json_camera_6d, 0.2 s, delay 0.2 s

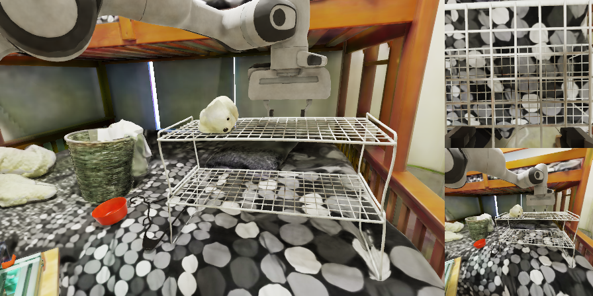R 171 -94 622, 5 95 30, 95 5 -31, 70. Camera 491, -4 -95 -30
{"arm": {"position": [0.171, -0.094, 0.622], "rotation": [0.314, -0.298, 0.902, 0.948, 0.052, -0.313], "gripper": 0.070}}

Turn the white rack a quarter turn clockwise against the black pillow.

{"arm": {"position": [0.170, -0.092, 0.628], "rotation": [0.282, -0.296, 0.913, 0.959, 0.050, -0.280], "gripper": 0.073}}
